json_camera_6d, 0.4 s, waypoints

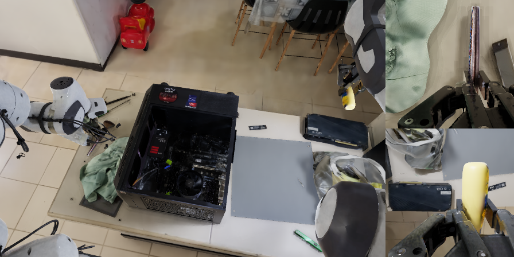R 451 -106 742, -3 52 85, -98 -18 7, 32. L -399 37 1077, 1 52 85, -92 -33 21, 14. Camera 966, 0 -52 -85
{"right": {"position": [0.451, -0.106, 0.742], "rotation": [-0.188, 0.834, -0.519, -0.982, -0.176, 0.072], "gripper": 0.032}, "left": {"position": [-0.399, 0.037, 1.077], "rotation": [-0.392, 0.786, -0.478, -0.920, -0.330, 0.211], "gripper": 0.014}}

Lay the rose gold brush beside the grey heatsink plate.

{"right": {"position": [0.420, -0.073, 0.769], "rotation": [-0.187, 0.836, -0.517, -0.981, -0.190, 0.046], "gripper": 0.000}, "left": {"position": [-0.400, 0.037, 1.082], "rotation": [-0.392, 0.786, -0.478, -0.920, -0.335, 0.204], "gripper": 0.032}}
